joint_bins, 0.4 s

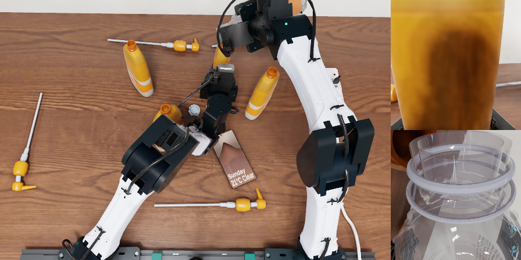R joints 15 125 120 -40 -2 -102, 573 -106 236, 67 19 -72, 62 38 68, 69. L joints -41 142 77 63 -33 -1, 524 -52 96, 99 -10 -3, -10 -99 -1, 39. Camera 15 34 916, 36 -2 -93, 1 -100 2

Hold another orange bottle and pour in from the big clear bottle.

128 127 128 128 127 127 78 128 128 128 128 128 128 0
